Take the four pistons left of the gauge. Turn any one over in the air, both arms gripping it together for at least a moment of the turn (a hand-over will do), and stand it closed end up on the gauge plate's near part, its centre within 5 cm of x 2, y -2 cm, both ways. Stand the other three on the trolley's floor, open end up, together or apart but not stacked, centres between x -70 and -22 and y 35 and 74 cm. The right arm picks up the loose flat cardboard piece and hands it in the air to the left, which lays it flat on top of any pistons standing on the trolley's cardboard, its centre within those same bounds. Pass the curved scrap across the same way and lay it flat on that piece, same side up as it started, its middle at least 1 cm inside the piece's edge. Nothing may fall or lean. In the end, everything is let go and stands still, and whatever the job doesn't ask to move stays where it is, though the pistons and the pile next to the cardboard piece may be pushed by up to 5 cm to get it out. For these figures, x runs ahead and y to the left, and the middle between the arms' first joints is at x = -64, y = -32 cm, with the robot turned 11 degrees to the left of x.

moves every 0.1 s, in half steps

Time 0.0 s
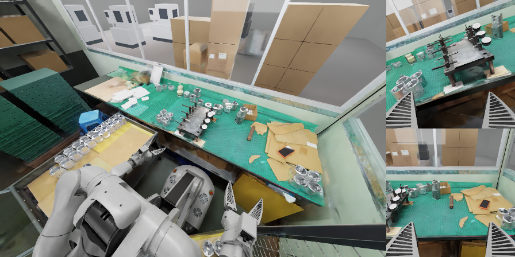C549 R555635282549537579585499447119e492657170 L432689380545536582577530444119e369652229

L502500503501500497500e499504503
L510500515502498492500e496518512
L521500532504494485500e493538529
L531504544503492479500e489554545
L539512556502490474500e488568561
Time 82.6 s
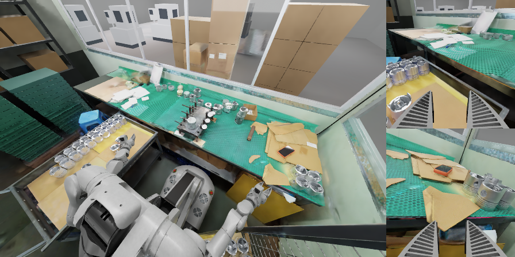C549 R640734311580534549559468426046e499691225 L347719422472537589595498530059e353673265

hold
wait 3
R501512502475492476500
R501522504450484449500
R497530507440480439500
R501530502440480439500
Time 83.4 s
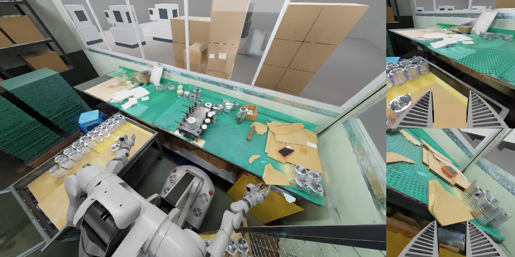C549 R640738311585522548547428450046e503691223 L347719422472537589595498530059e353673265

R506528506440482442500
R512522511441484440500
R525516517447486446500
R537514519455490453500
R544502523471496467489
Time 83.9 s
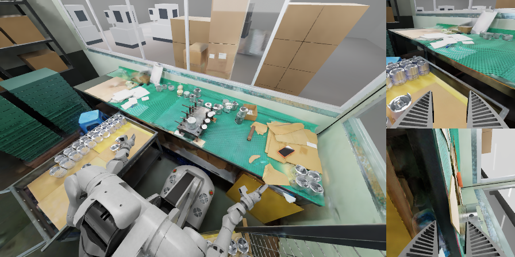C549 R644745314585506552511401495043e513690228 L347719422472537589595498530059e353673265

R545498528480498477489
R539492530489498488493
R533490524
R519490521
R511494517
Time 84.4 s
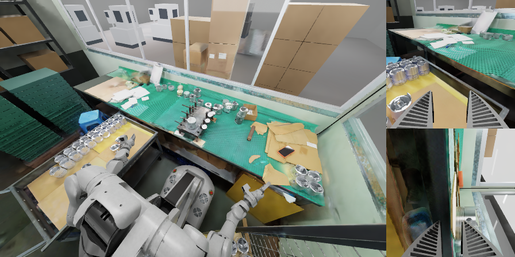C549 R652745318585504552504400501033e519689239 L347719422472537589595498530059e353673265

R503494512502498499467
R499494510502498499467
R497496507501500497488
R499498506
R499500506
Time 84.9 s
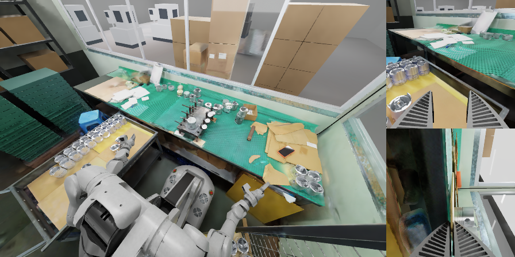C549 R652744318585503552503400500003e520688241 L347719422472537589595498530059e353673265

R499502506
R499502506
R498500504
hold
hold
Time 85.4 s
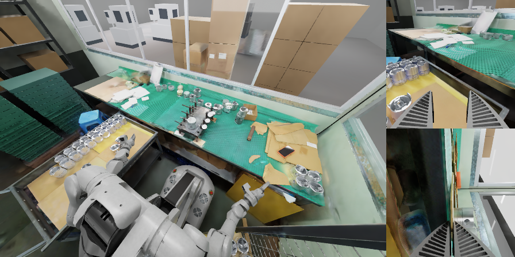C549 R652743319585502552502400501003e519688240 L347719422472537589595498530059e352673264

R497504499
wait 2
R486484500
R474464500
R460450493500498500498 L549476498504518514500
R451442492 L600454496510536527500
R436434497499494498498 L622444491512544533500
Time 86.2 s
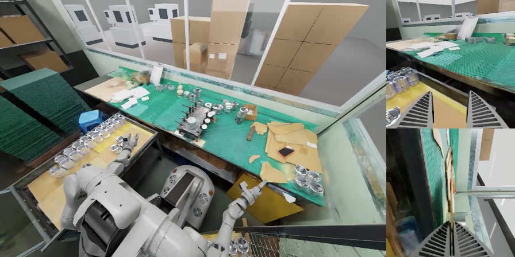C549 R642734321584504554504400501003e513689226 L360713422483530594598509515059e348669264

R426428504501490497498 L619444491512542533500
R417422512502482496498 L620444493512542533496
R412420520502478496498 L623444493512542533500
R408418525502474496498 L625444494512544533500
R406418529502472496498 L627444493511544531500
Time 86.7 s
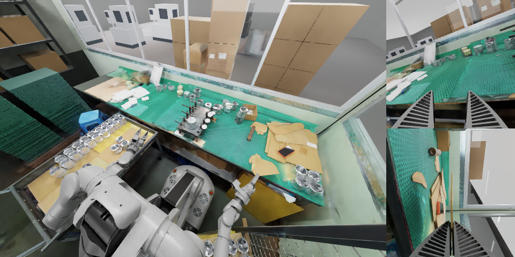C549 R620715327573501568502400500003e508684205 L390698421512518598591537482056e337659268

R398426534501470497498 L629446491511544531500
R393434537501470497498 L629448491510544534500
R388444538501472497498 L628450490512544533500
R386452537501474497498 L627446488513544534500
R382458540502474499498 L624458478517542532495
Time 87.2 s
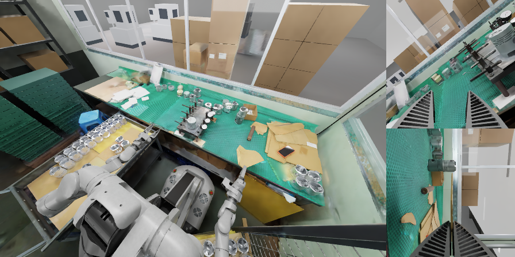C549 R593701337555500584501400499003e509676192 L422684419543516589565563458055e328650283

R377462543500474500498 L622468467520540527495
R376462541500474500498 L622484448524538522500
R378462540502474499498 L618494436528536520500e495476568
R376462541502474499498 L616502428529536519500e501482571
R379460542502474499498 L615506424532536520500
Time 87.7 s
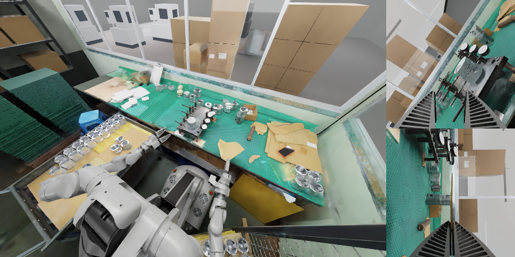C549 R562693348535500594501400500003e510672187 L452682405567508574537583458051e327645300

R379460542502474499498 L613504425533536517500
R379460542502474499498 L614500427534536516500
R396460538502476499498 L613498428536536515500
R412460534502480499498 L612494430536536515500
R437470525502486499498 L612492433536534515500
